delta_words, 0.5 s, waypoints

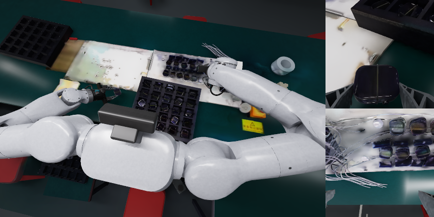R 258 615 395, 14 81 57, -97 0 24, 82. L -312 777 331, 63 66 42, 37 22 -90, 44. Camera 864, 0 96 28, 100 0 0

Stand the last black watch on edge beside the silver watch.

R right 0 open 1 L right 152 up 111 away 78 tipaway 15 cw 25 tipleft 21 close 44
